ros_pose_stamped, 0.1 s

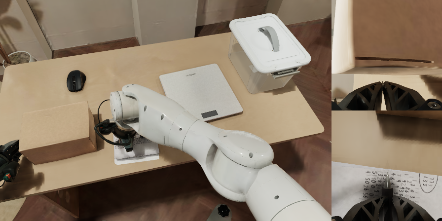R 492 119 19, 11 23 -97, 98 16 14, 11. L 494 441 69, 85 -29 -44, -47 -6 -88, 0. Camera 89 15 791, 55 -7 -84, -13 -99 0
right_pose: {position: {x: 0.4920, y: 0.1185, z: 0.0191}, orientation: {x: -0.637, y: -0.761, z: -0.122, w: 0.033}}
right_gripper: {position: 0.0110}
left_pose: {position: {x: 0.4941, y: 0.4414, z: 0.0690}, orientation: {x: -0.563, y: 0.634, z: -0.461, w: 0.263}}
left_gripper: {position: 0.0000}

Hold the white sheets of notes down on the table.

right_gripper: {position: 0.0000}
left_pose: {position: {x: 0.4941, y: 0.4414, z: 0.0690}, orientation: {x: -0.563, y: 0.634, z: -0.460, w: 0.263}}
